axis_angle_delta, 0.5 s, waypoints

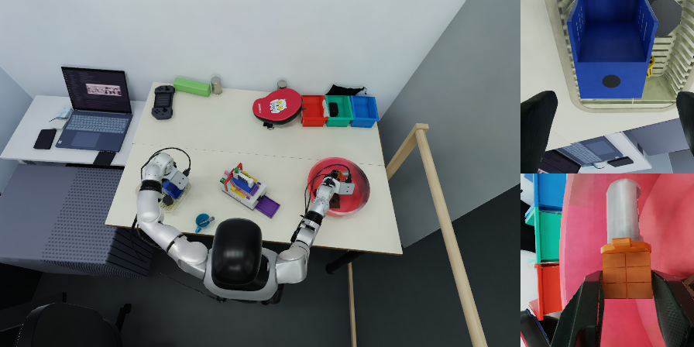R 424 -348 78, 75 -43 -49, -55 -1 -83, 29. L 327 328 137, 12 22 -97, -90 44 -1, 73. Camera -127 -45 1083, 47 1 -88, 6 -100 2

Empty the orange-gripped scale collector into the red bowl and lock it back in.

right position: 0.1 0.1 0.1; rotation: -0.72 0.08 0.69 0.6; gripper: 1.6
left position: 0.0 0.1 0.0; rotation: 0.11 0.93 0.35 0.3; gripper: 7.3
